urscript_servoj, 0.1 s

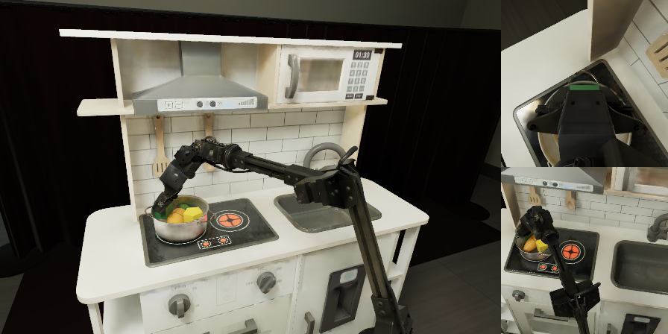R joints 28 26 -23 19 58 -36, 400 263 67, 30 49 -82, 85 -53 0, 36. Camera -206 335 403, 84 -38 -39, -39 -92 4
servoj([0.4920, 0.4535, -0.4059, 0.3265, 1.0068, -0.6226])
rq_move(75)

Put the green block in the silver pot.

servoj([0.4923, 0.4587, -0.3719, 0.3250, 0.9785, -0.6242])
rq_move(114)
